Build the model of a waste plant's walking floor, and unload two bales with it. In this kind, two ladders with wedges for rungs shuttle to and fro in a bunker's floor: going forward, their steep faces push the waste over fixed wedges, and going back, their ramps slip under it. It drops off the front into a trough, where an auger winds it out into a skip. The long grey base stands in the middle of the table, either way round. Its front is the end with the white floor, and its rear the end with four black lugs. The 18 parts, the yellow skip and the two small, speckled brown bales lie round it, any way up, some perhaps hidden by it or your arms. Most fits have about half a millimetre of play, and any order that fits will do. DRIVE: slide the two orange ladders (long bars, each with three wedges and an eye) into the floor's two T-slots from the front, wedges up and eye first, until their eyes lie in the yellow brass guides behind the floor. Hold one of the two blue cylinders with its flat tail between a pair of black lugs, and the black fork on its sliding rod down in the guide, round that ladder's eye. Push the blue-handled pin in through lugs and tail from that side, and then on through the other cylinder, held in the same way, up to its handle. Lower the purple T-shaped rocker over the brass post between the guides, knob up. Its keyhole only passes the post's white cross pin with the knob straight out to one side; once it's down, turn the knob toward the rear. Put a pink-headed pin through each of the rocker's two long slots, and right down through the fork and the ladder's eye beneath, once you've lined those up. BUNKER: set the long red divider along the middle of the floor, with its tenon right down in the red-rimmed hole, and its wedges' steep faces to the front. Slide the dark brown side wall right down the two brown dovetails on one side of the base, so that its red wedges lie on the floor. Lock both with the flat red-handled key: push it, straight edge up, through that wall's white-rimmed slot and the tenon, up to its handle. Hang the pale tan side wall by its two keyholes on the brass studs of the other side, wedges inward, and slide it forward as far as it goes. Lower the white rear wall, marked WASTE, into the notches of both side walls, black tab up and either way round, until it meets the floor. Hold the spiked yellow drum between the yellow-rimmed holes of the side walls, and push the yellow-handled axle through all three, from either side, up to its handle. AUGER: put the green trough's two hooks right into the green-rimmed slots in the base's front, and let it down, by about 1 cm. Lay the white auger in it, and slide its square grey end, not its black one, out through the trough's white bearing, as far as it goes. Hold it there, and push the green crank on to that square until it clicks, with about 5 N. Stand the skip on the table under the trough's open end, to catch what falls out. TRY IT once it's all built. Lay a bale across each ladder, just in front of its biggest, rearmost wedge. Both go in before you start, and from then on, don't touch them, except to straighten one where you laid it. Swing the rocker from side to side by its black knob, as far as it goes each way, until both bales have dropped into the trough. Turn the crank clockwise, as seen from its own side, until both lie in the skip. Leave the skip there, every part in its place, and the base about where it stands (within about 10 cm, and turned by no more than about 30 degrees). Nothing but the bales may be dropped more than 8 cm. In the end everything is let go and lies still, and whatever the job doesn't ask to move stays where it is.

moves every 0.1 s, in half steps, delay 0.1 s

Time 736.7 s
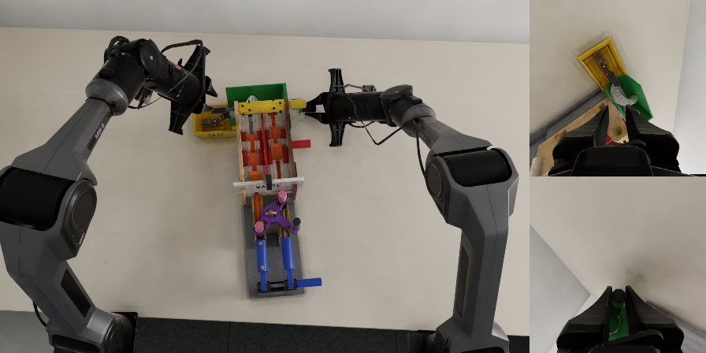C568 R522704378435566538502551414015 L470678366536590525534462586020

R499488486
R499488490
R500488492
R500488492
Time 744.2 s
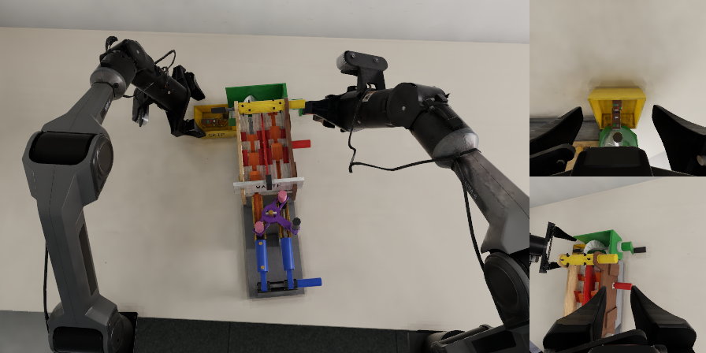C568 R524668352458580543590541511029 L461704372546589500496502600089

L512520499
L510518499
L510520497
L512522497
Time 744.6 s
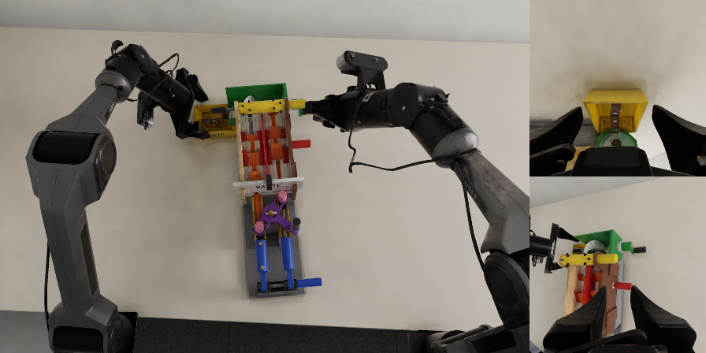C568 R524668352458580543590541511029 L462706373546589501495501600089

L512522497
L508516498
L504512498
L502508498
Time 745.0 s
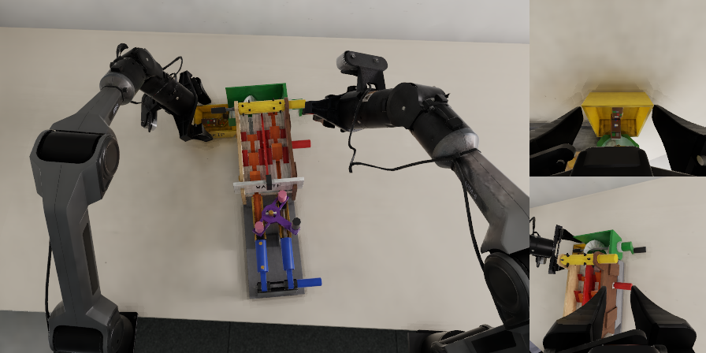C568 R524668352458580543590541511029 L464708372546589501494502600089

L502508498
L502508498
L502506498
L502504500
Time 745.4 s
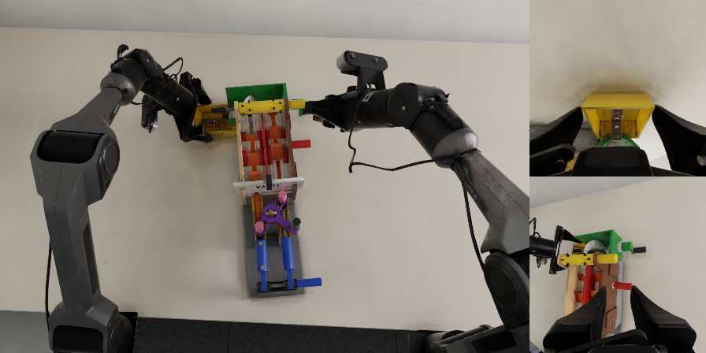C568 R524668352458580543590541511029 L464709372546589501495502600089

hold
hold
L500500500500500500495
L500500500500500500495
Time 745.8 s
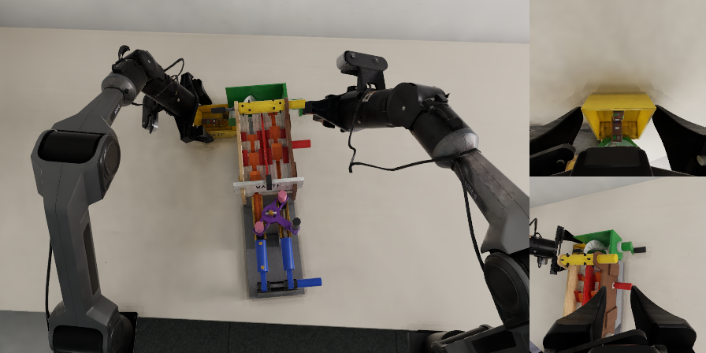C568 R524668352458580543590541511029 L464709372546589501495501600088

L500500500500500500492
L500500500500500500492
L500500500500500500492
L500500500500500500492
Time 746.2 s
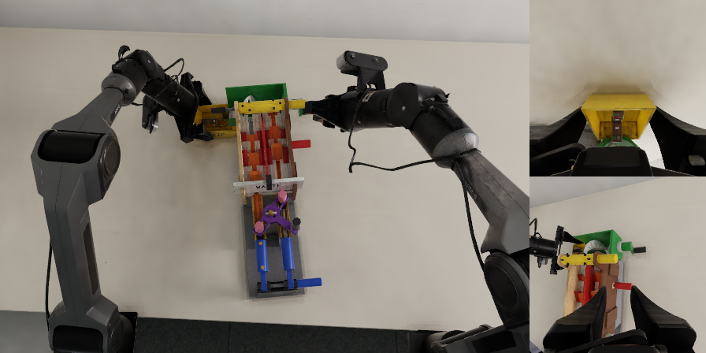C568 R524668352458580543590541511029 L464709372546589501495501600078

L500500500500500500492
L500500500500500500492
L500500500500500500494
L500500500500500500495
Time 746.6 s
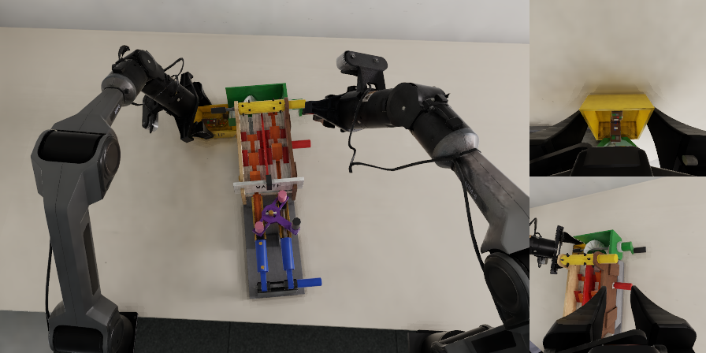C568 R524668352458580543590541511029 L464709372546589502495501600072

L500500500500500500495
L500500500500500500506
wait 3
L496500498
L494500498
L490500499
L488500499
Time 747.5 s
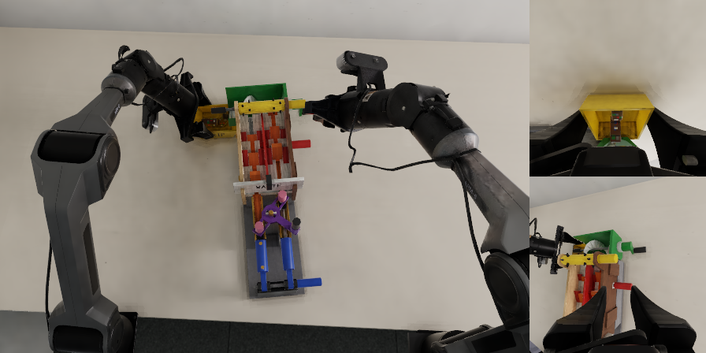C568 R524668352458580543590541511029 L464709372546589502495501600072

L486500499
L484500497
L486500497
L486500497
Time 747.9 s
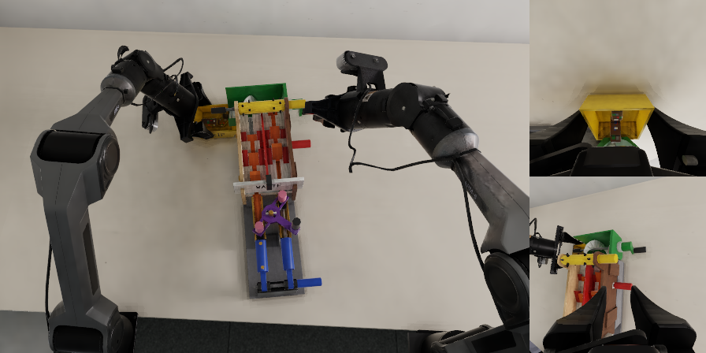C568 R524668352458580543590541511029 L464709372547588502495501600072

L486500497
L486500497
L486500497
L486500497
L488500499
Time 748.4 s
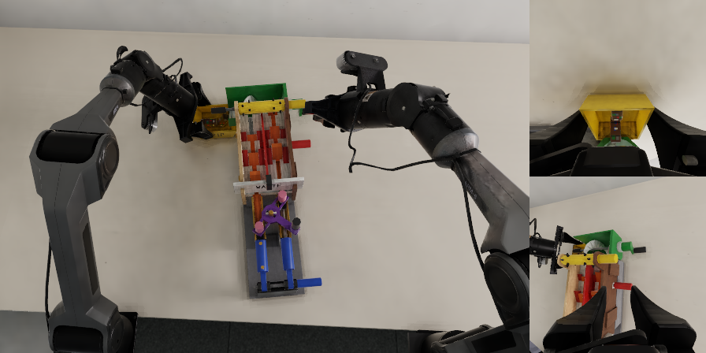C568 R524668352458580543590541511029 L464709372547588502495501600072

L492500498
L494500500
hold
hold
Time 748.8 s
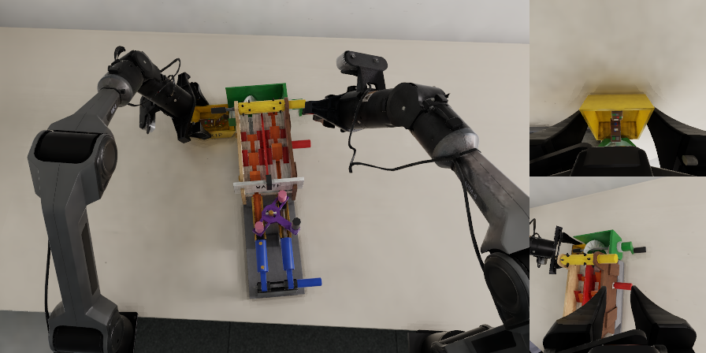C568 R524668352458580543590541511029 L463709372547588502495501600072

hold
hold
hold
hold
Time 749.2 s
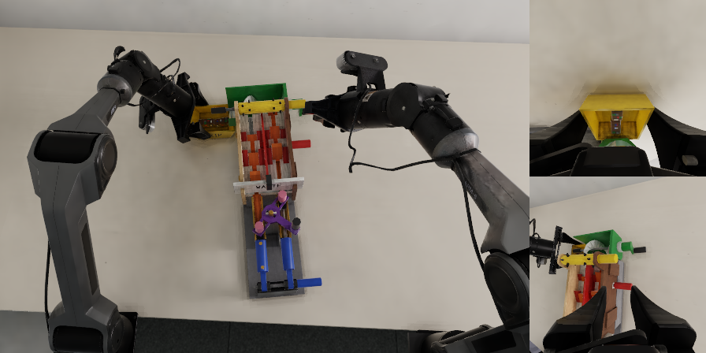C568 R524668352458580543590541511029 L462709372546589502495501600072

hold
L498500500
L496500498
L494500498
L492500498
L494500500
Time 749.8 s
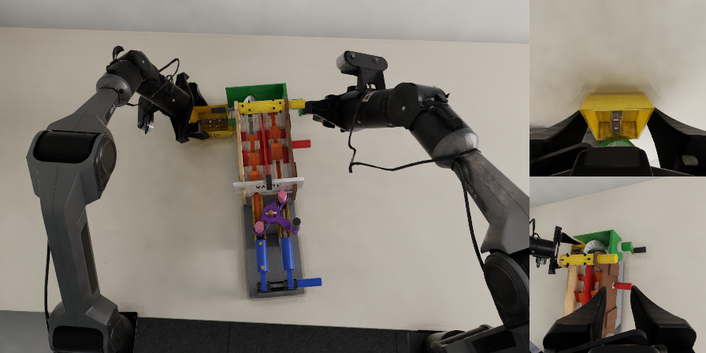C568 R524668352458580543590541511029 L461709372546589501495501600072

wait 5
L506500500
L510500499
L514500499
L516500499
L518500501
L520500501
L520500501
L520500501
L520500501
L518500501
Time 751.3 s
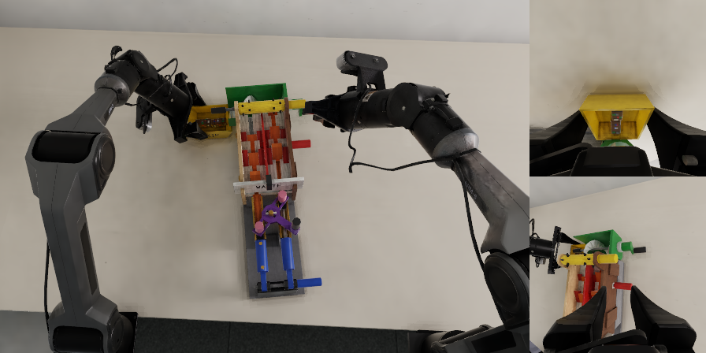C568 R524668352458580543590541511029 L461709372546589501495501600072

L514500501
L508500502
hold
hold
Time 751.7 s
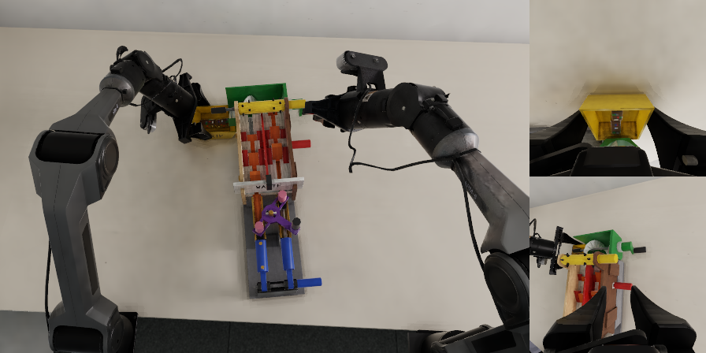C568 R524668352458580543590541511029 L463709372546589501496501600072

hold
L500500502500500500517
L500500502500500500517
L498500502500500500511
L498498504
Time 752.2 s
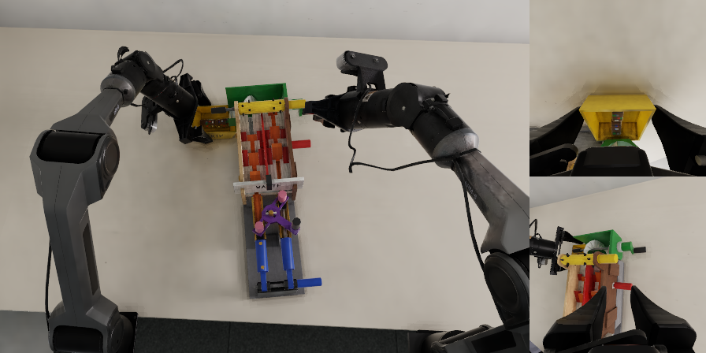C568 R524668352458580543590541511029 L463710371546589501496501600087

L498496504
L498498502
hold
hold
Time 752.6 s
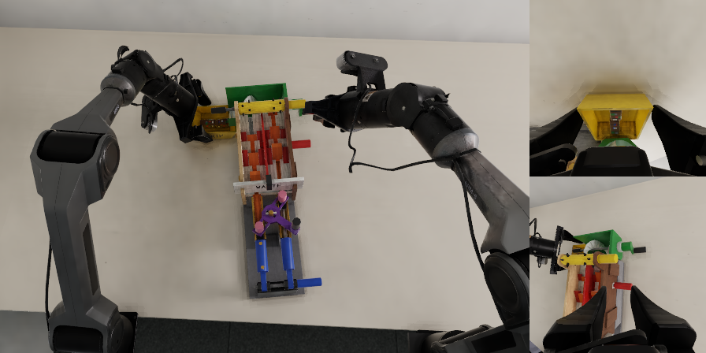C568 R524668352458580543590541511029 L464709372546589501496501600088

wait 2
L490484501
L484470501
L478458499
L472450497
L472442499504502502500
L476440499508502502500
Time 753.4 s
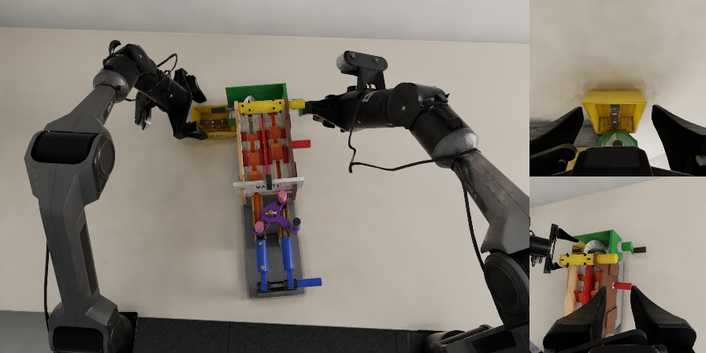C568 R524668352458580543590541511029 L461705372546589501495502600088

L492424492514512505500
L505408486520520507500
L522402469524532509500
L538402456529540510500
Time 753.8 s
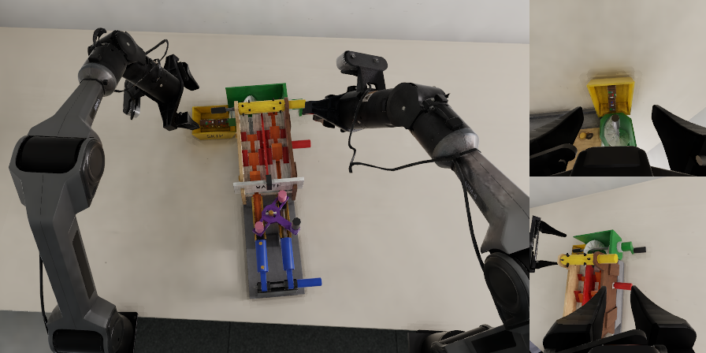C568 R524668352458580543590541511029 L459693373544590507499493600088

L545412444529544510500
L547420439527546513500
L545430436527546513500
L543436434527546513500
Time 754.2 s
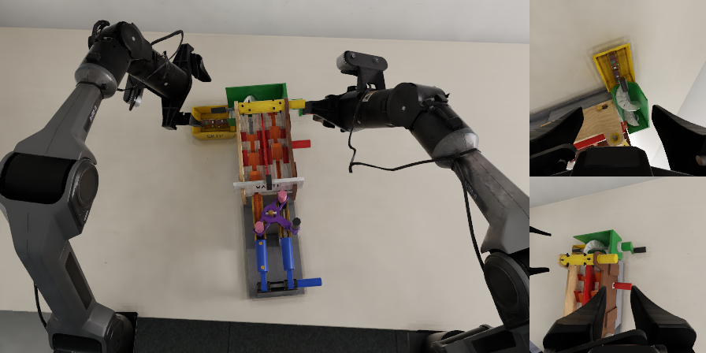C568 R524668352458580543590541511029 L466679366541590511522478595088

L538444430527546511500
L536450430527546511500
L534458430527546511500
L532462432529544510500
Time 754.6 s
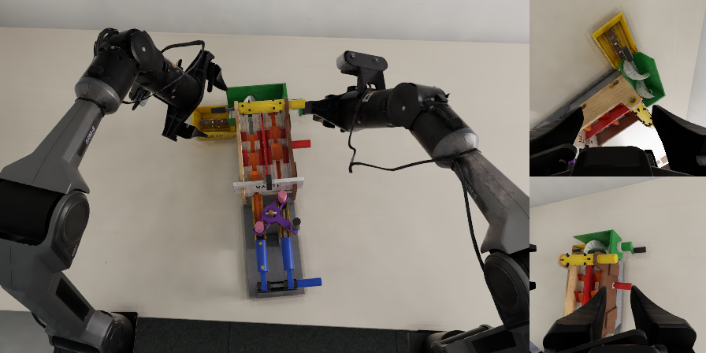C568 R524668352458580543590541511029 L473670355540591513545468583088

L530468432529544510500
L528472432529546510500
L524480433530546508500
L522484431530546508500
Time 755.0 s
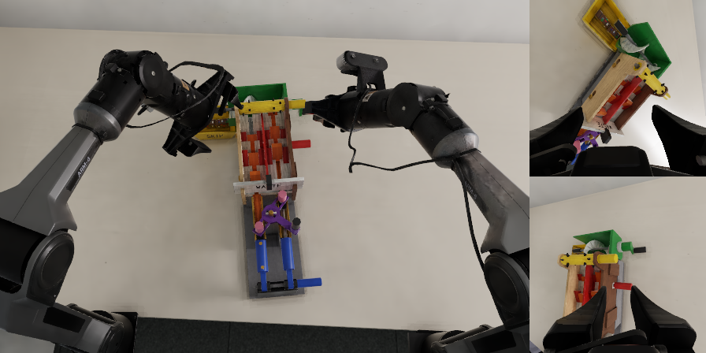C568 R524668352458580543590541511029 L478665343539591516565461565088

L520490431530546508500
L518494433528546508500
L514500433528546508500
L512504433530546508500
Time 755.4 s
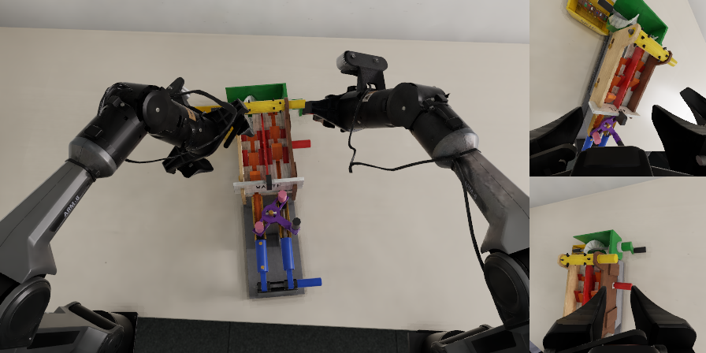C568 R524668352458580543590541511029 L482663332540590518580456541088

L509508435530546506500
L507510436530546506500
L504506458522532505500
L504508464522528505500
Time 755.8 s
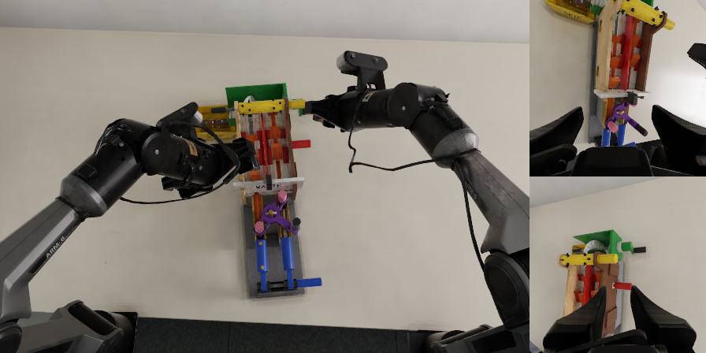C568 R524668352458580543590541511029 L483665321542589520588455515088

L500508466522528503500
L500510464522528503500
L501506476516520503500
L501504480514518501500
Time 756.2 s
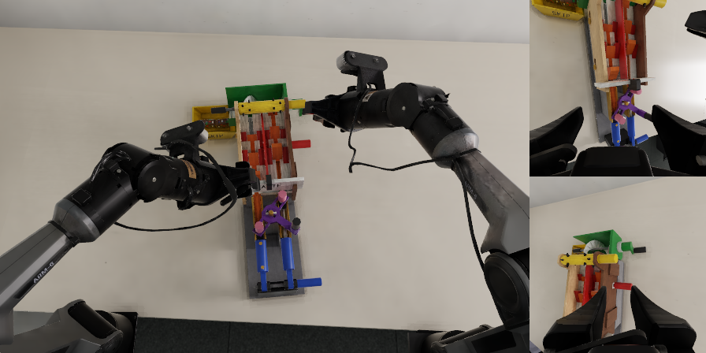C568 R524668352458580543590541511029 L483667315543587522590456499088

L499504482514516501500
L497504482514516501500
L499504482512516501500
L499504482512516501500
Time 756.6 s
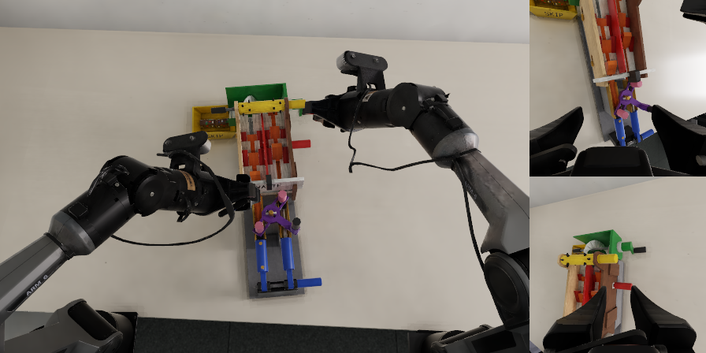C568 R524668352458580543590541511029 L483668312544587523590457490088

L499504482512514501500
L499504484512512501500
L500502492510510501500
L498500496508506502500
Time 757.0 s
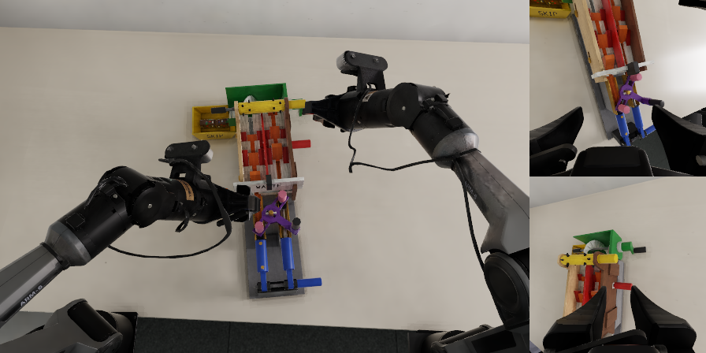C568 R524668352458580543590541511029 L483669310545586524589458483088

L498498500506504500500
L498498498506504500500
hold
hold
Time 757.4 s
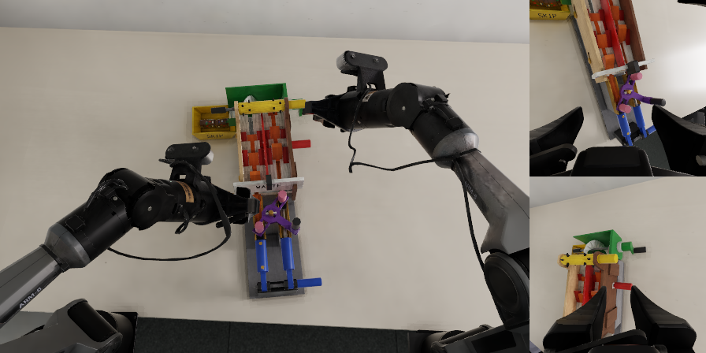C568 R524668352458580543590541511029 L483669309545586524589459481088

hold
hold
hold
hold
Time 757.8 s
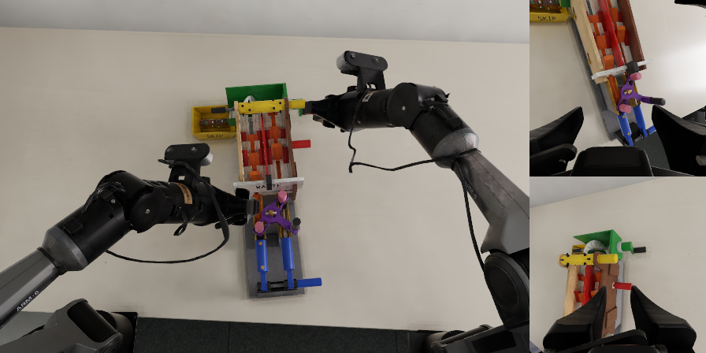C568 R524668352458580543590541511029 L483669309545585525589459480088

hold
hold
hold
hold
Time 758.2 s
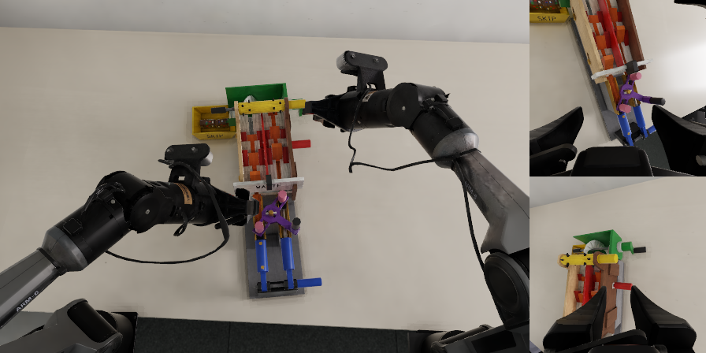C568 R524668352458580543590541511029 L483669309545585525589459480088

hold
hold
hold
hold
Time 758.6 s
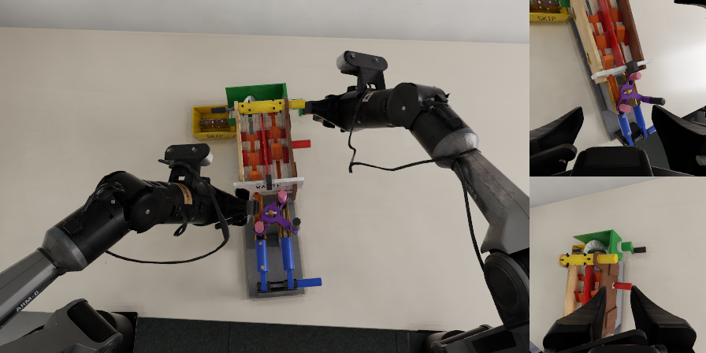C568 R524668352458580543590541511029 L483669309545585525589459480088

hold
hold
hold
hold
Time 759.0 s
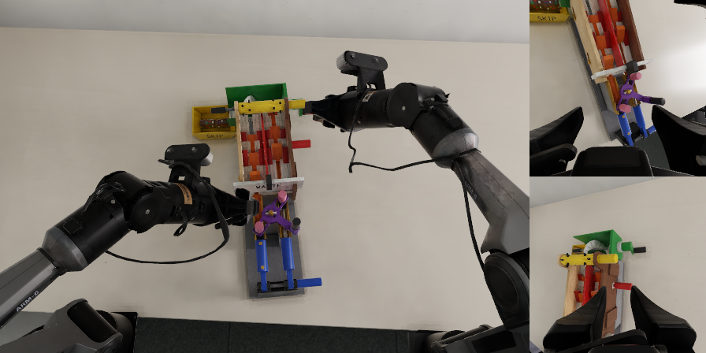C568 R524668352458580543590541511029 L483669309545585525589459480088

done
